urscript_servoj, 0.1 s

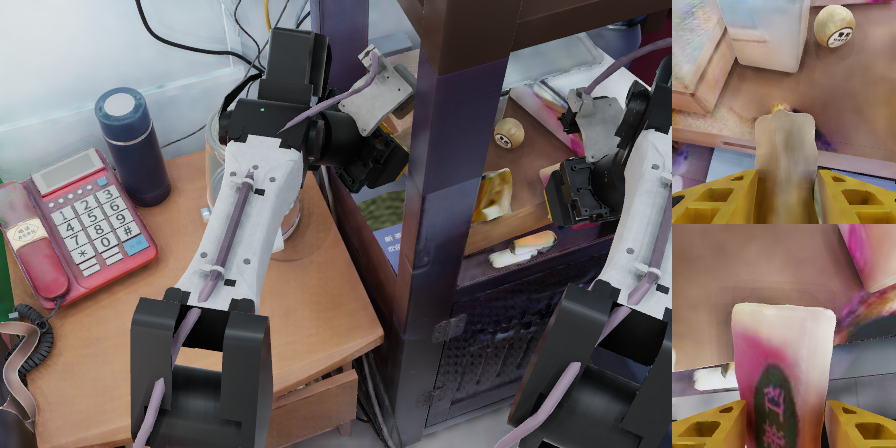R joints -46 93 89 -68 -16 -36, 281 -373 207, 40 -2 -91, -12 -99 -3, 37. L joints -30 118 110 -41 37 34, 414 -198 224, 17 -77 -61, -98 -22 1, 28. Camera -98 55 916, 52 -19 -83, -34 -94 0
servoj([-0.8008, 1.6313, 1.5500, -1.1811, -0.2707, -0.6251]) # right
rq_move(155) # right
servoj([-0.5159, 2.0577, 1.9141, -0.7174, 0.6418, 0.5927]) # left
rq_move(178) # left

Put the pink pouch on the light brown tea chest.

servoj([-0.7393, 1.6657, 1.5936, -1.1345, -0.2290, -0.5292]) # right
rq_move(159) # right
servoj([-0.5786, 2.2045, 2.0847, -0.7984, 0.6995, 0.6749]) # left
rq_move(186) # left
